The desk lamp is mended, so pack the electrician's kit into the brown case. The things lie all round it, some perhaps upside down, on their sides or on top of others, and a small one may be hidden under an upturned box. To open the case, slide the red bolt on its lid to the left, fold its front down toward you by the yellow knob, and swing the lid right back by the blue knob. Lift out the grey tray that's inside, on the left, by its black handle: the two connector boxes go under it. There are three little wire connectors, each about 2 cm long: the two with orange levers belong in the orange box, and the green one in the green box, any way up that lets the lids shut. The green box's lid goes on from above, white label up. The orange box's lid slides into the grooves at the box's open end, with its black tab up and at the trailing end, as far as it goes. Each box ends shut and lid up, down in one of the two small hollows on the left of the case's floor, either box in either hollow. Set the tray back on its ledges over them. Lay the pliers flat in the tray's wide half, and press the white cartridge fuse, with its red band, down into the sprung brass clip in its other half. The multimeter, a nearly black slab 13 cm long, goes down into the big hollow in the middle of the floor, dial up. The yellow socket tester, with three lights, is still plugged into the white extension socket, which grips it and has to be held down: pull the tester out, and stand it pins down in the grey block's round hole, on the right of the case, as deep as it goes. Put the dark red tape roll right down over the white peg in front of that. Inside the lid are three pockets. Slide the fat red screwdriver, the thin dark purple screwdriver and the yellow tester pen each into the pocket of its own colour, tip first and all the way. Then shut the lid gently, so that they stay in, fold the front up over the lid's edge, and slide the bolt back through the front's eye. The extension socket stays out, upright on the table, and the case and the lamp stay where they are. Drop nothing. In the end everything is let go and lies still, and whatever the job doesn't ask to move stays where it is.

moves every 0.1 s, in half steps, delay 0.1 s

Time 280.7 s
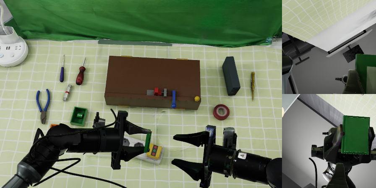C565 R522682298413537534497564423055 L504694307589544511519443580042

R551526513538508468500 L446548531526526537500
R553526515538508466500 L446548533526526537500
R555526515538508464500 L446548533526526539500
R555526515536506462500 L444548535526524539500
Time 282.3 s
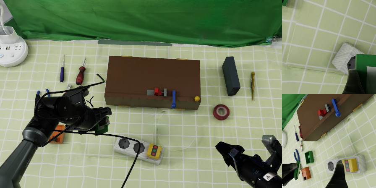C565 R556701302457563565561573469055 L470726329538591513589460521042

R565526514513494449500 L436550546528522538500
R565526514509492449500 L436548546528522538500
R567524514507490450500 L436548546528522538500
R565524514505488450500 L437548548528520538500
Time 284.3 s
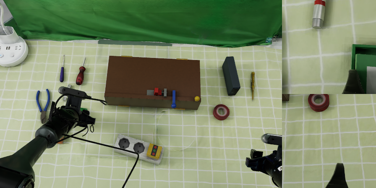C565 R588719305502583555600503493055 L446749346497591542598511483042

R509492514504498494500
R507492514504498496500
R507492514504498496500
R507490514506498496500
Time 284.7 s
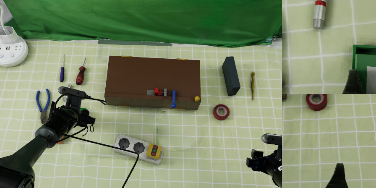C565 R588719305502583555600502493055 L445749346497591542598511483042

R505492512
R502494508
R502496504
hold
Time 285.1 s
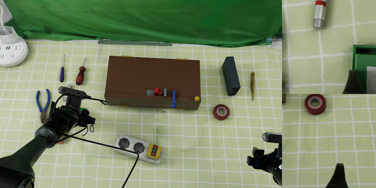C565 R589718306504582557600500494055 L445749346497591542598511483042

hold
hold
hold
L500506508
L501512514
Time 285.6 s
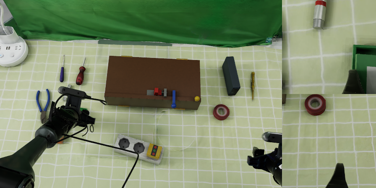C565 R589717306504582557600500494055 L445749346497591542598511483042

L501512516502500498500
L501510514
L503508512
L502506508
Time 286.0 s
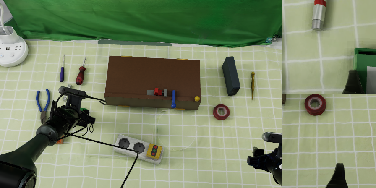C565 R589717306504582557600500494055 L445752347497591542598511483042

L500504504
hold
hold
L504502504
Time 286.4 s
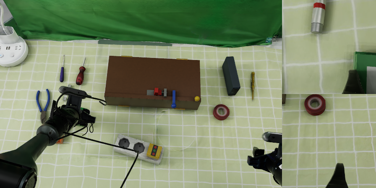C565 R589717306504582557600500494055 L445752348498590543598510483042

L506500506
L510500507
L511502509
L508502508
L508500504
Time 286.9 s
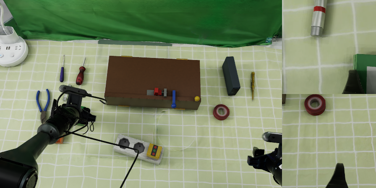C565 R589717306504582557600500494055 L446752350498590544598510484042

L506502500
L506500498
L506500498
L506502498
L504500498
hold
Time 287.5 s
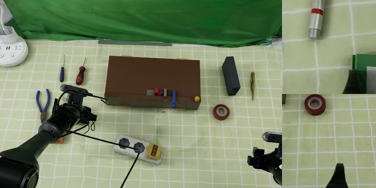C565 R589717306504582557600500494055 L447752350498590543598510484042

hold
hold
hold
L500500500500500500516
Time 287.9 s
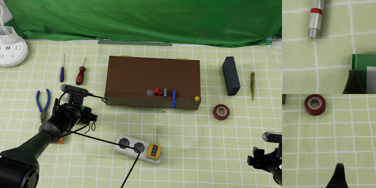C565 R589717306504582557600500494055 L447752350497590543598511484042

L500500500500500500516
L500500500500500500509
hold
hold
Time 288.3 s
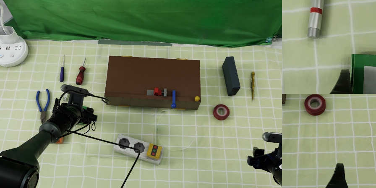C565 R589717306504582557600500494055 L447753350497590543598511484056

hold
L500488496
L502476494
L501454486
L503436482
L503432480
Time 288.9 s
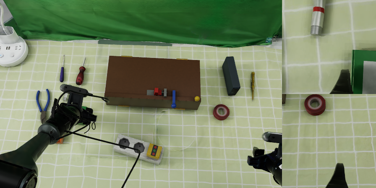C565 R589717306504582557600500494055 L446748348496590543598512484056

L503436480
L503458488
L504476494
L504490498
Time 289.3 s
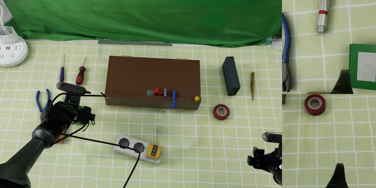C565 R589717306504582557600500494055 L446741346496590543598512484056

L504492498
L502492500
L502492500
L502494500
L500496500
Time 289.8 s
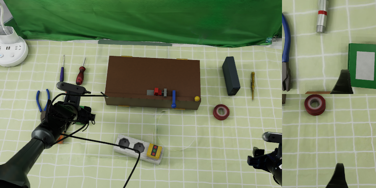C565 R589717306504582557600500494055 L447740346497590543598511484056

hold
hold
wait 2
R477502513498500502494 L487488485504498498500
R456504529498500502494 L472476467506496496500
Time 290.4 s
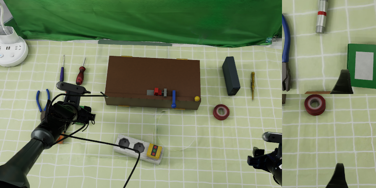C565 R589718306503582557600500494054 L447739345497590543598511484056

R440504541500502504488 L461470452506496494500
R437502550502502502488 L455470444506494494500
R433502552502502502488 L453470443506494494500
R454500539502502502490 L468482458504496496500
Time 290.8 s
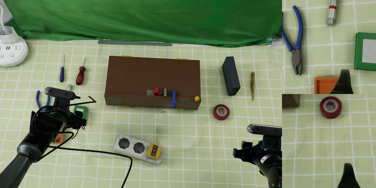C565 R579719312501584555600502495038 L441732339500588548599508486056

R454500539502502502494 L465482456502496496500
R444498543 L461478450504494496500
R431500550502500502500 L455474440504494494500
R450498539 L465484454502496496500
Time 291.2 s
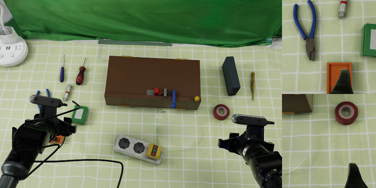C565 R568721320501584554600503494030 L434725330501585552599505490056

R450498539 L470486458502496496500
R442500543504500502500 L467484456502496496500
R429502550502500504500 L463480450502496494500
R448500537 L474488461
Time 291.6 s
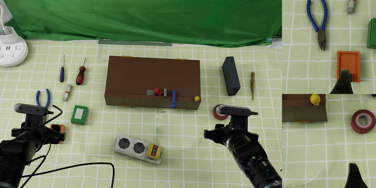C565 R559722326500584554600504493030 L429720324502583555600502493056

R446498537 L482494469500498496500
R440498541502498502500 L482496471
R431500548 L478494469500496498500
R450502533 L485498477
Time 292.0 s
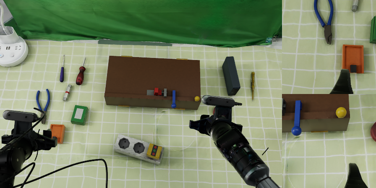C565 R550722333498584554600506494030 L426718320503582557600500494056

R450502533500500500500 L493506484
R444502537500500502500 L498510492
R434502544 L500512494
R452502531 L500512494
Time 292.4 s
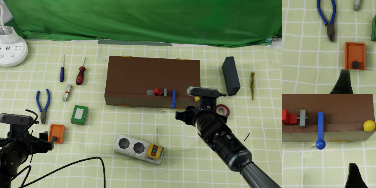C565 R539723340496584554599509494030 L425716318503582557600500494056

R452502531500500500500 L498510494
R444502535 L498508496
R432502542498500500500 L500504498
R452500529
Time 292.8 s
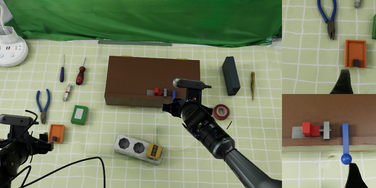C565 R530724347495584554599510494030 L425717317503582556600500494056

R455500525500500500500
R457502524
R455502525498502502500
R461500520
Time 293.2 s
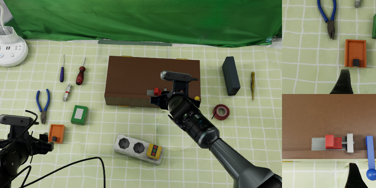C565 R522725352494584554599510495030 L425718317503583556600500494056

R471500512
R476498509
R478500507
R480498507
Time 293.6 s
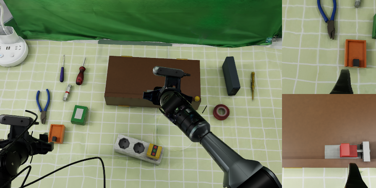C565 R518725355494584553599510495030 L425718317503583556600500494056

R482498505500500502500
R482498505
R482498505
R482496505
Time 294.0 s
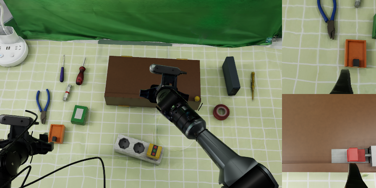C565 R516726357494584553599511494030 L425718317503583556600500494056

R488498499
R494498496
R496498494
R498496496
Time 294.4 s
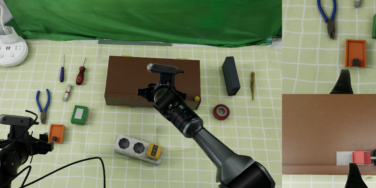C565 R514726357493584553599511495030 L425718317503583556600500494056

R498498496
R498496496
R498496496
R498498498
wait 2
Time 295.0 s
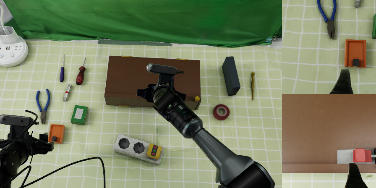C565 R514726357493585553599511494030 L425718317503583556600500494056

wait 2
R501512510
R499528522
R498536528
R496538530
R500534530
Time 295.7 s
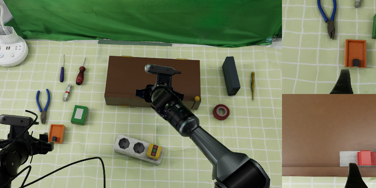C565 R513731359494585552599510495030 L425718317503583556600500494056

R500530530
R501518524
R501506518
R503498512
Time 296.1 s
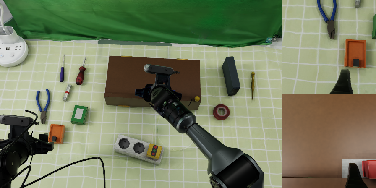C565 R513735361494585552599511495030 L425718317503583556600500494056

R503496510
R505498510504500500495
R503498510504500500495
R502498508502500500490
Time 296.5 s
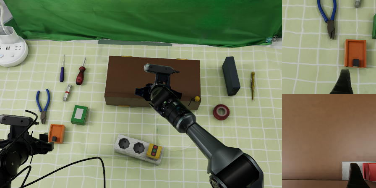C565 R513735362494585552599511495027 L425718317503583556600500494056

R502500504500500500490
R502500502500500500490
R500502500500500500491
R498502498500500500493
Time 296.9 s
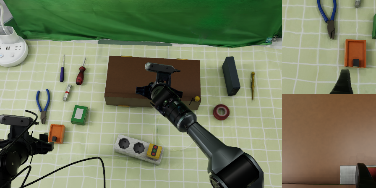C565 R513734363494585553599511494013 L425718317503583556600500494056

R496502498500498500495
R496502498500498500495
R498500498500498500495
R488500499500498500505
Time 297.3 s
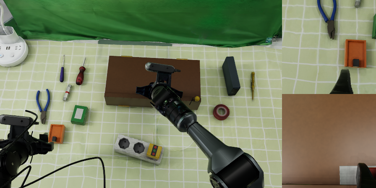C565 R513734363494585553599511494012 L425718317503583556600500494056

R478500497
R474500499
R472500502
R470500502
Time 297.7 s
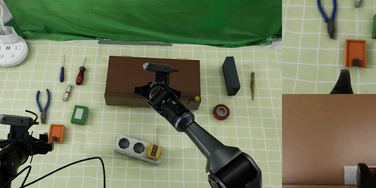C565 R511734363494585553599511494012 L425718317503583556600500494056

R470500500
R480500501
R488500501
R490500501
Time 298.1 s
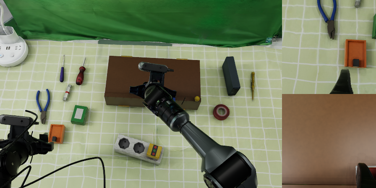C565 R509735363494585553599510494012 L425718317503583556600500494056

R490500501
R490500501
R490500501
R490500501500500502518
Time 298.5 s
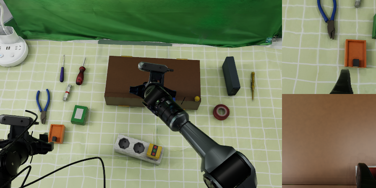C565 R509735363495585553599510494012 L425718317503583556600500494056

R492500500500500502518
R496500498500500502510
R506498498
R506498498
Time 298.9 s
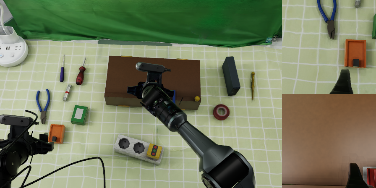C565 R507735364494584553599511495029 L425718317503583556600500494056

R506498498
R509482489
R513464483
R513454477
R517450475
R513470481
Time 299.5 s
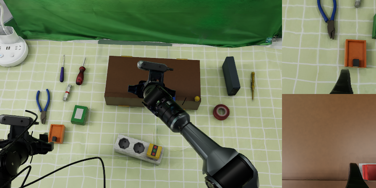C565 R507728362492584554599513494029 L425718317503583556600500494056

R511486485
R508498492
R508500492
R508500494
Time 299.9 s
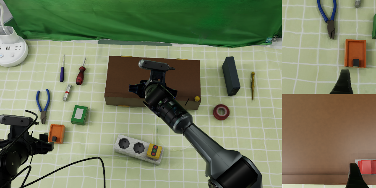C565 R508727361493584554599513494029 L425718317503583556600500494056

R506500494
R506500494
R504500496
hold
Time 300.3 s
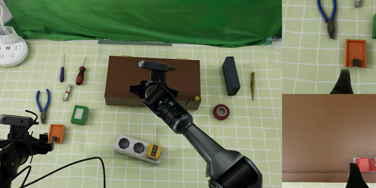C565 R509727360494584553599511494029 L425718317503583556600500494056

hold
hold
R522500495500498498506
R543502490500498496506
R563500484500496496500
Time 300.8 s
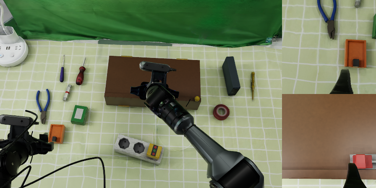C565 R510727358494585552599510495033 L425718317503583556600500494056

R578498490500496496500
R576496492502494496500
R576496492502494496500
R578498490502494496500
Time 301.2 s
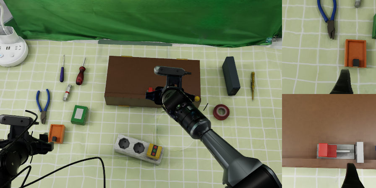C565 R523727355496586550600506497035 L424718317503583556600500494056

R578498490502494496500
R572498490502494496500
R560496493
R548496495502496498500
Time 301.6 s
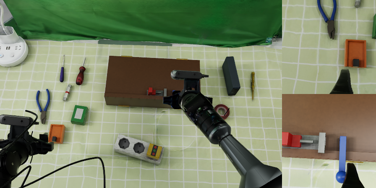C565 R535727352497587549600503500035 L424718317503583556600500494056

R538498498
R528498502
R524498503502498500500
R520496503
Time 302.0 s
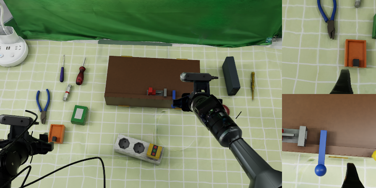C565 R542727350498587549600501502035 L424718317503583556600500494056

R518496503
R518498503
R518498505502500500500
R518498505
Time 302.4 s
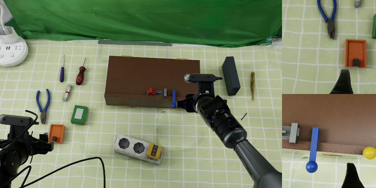C565 R545727349498587548600501503035 L424718317503583556600500494056

R514498505
R508498506
R504498506
R502498506
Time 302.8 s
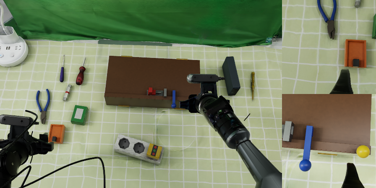C565 R547727349498588548600500503035 L424718317503583556600500494056

R502498508
R502498508
R500498506
R500498504
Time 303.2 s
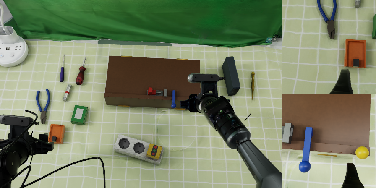C565 R547726349498587549600500503035 L424718317503583556600500494056

hold
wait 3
R501516510
R501532520
R499542526
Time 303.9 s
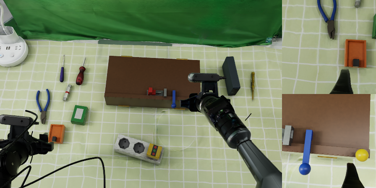C565 R547727350498587550600501503035 L424718317503583556600500494056

R501548524
R501544522
R501540522
R501528516
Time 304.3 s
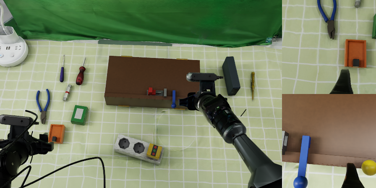C565 R547733354497587549600502503035 L424718317503583556600500494056

R501516510
R502506506
R502502504
R502502504502500496495
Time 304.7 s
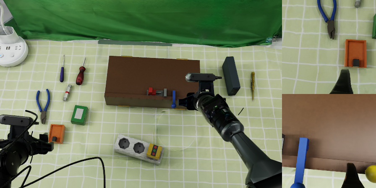C565 R547736355497587549600501503035 L424718317503583556600500494056

R502502504500500496495
R500502504500498498492
R498500500500498500492
R498500498500498500492
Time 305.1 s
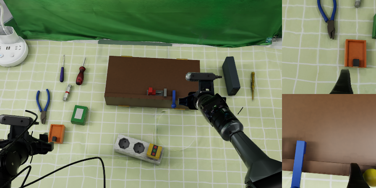C565 R547736356498587550600500503024 L424718317503583556600500494056

R498500498500500500492
R498500498500500500492
R498500498500500500492
R498500498500500500493
